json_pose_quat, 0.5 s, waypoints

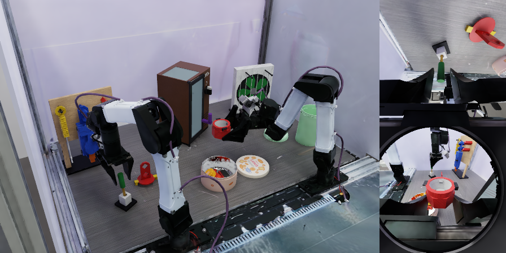R 274 -15 163, 15 98 11, 99 -16 4, 66. L 257 400 112, 1 -2 -100, 11 -99 2, 42. Camera -624 606 853, 75 -40 -52, -47 -88 0
{"right": {"position": [0.274, -0.015, 0.163], "rotation": [0.474, -0.495, -0.444, -0.577], "gripper": 0.066}, "left": {"position": [0.257, 0.400, 0.112], "rotation": [0.012, 0.998, 0.054, 0.005], "gripper": 0.042}}

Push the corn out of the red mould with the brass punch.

{"right": {"rotation": [0.473, -0.496, -0.444, -0.578], "gripper": 0.026}, "left": {"position": [0.238, 0.319, 0.231], "rotation": [0.013, 0.956, 0.064, 0.285]}}
